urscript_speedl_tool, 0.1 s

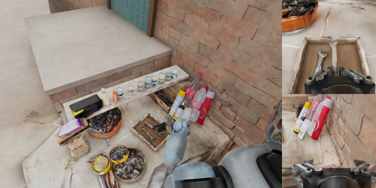R 690 867 502, -27 58 77, 94 0 33, 104. L 106 1048 723, -52 72 46, 68 1 74, 12. Camera 1099, 1 69 72, 100 -1 0

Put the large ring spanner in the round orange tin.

speedl(in_tool([0.000, 0.000, 0.000, 0.00, 0.00, 0.00]), a=5) # right
rq_move(0) # right
speedl(in_tool([0.202, -0.165, -0.014, -0.20, 0.14, 0.19]), a=5) # left
rq_move(255) # left
